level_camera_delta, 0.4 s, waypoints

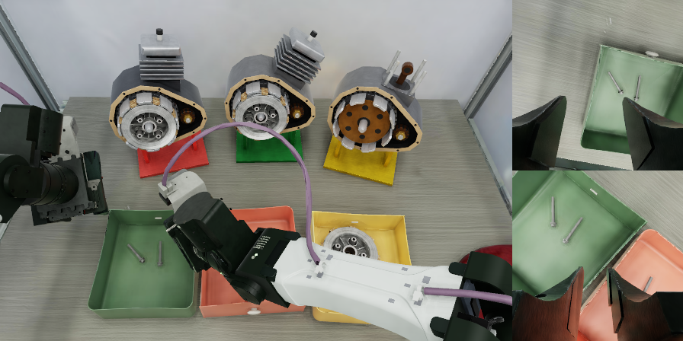R -112 597 290, -56 59 58, 74 3 68, 23. L -297 545 328, -9 84 53, 97 -4 23, 61. Camera 709, 0 80 60, 100 0 0

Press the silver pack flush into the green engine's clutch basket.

R568480503493506495499 L553490531520501504524
